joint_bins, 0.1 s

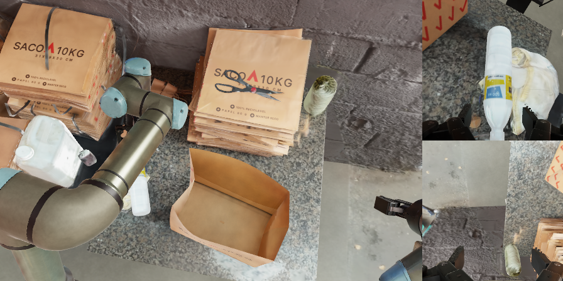R joints 45 -126 110 -95 -72 -41, 372 -369 423, 45 1 -89, 0 100 1, 87. L joints 80 -66 91 -88 -92 -34, 505 348 118, -46 4 -89, -37 90 23, 67. Camera 92 22 1254, 39 7 -92, 18 -98 0

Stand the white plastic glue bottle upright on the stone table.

128 128 128 128 128 128 254 128 127 128 129 128 128 195
